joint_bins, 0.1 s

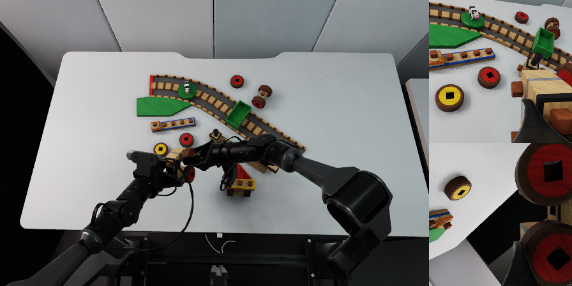R joints 41 110 -61 -83 -42 -82, 259 110 177, 3 89 -45, -69 34 64, 51. L joints -31 55 -15 -35 -7 13, 236 167 185, 73 -35 -59, -21 -93 28, 31. Camera -5 37 954, 37 1 -93, 2 -100 0

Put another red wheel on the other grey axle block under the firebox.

129 127 129 128 130 126 92 128 128 128 128 128 128 38
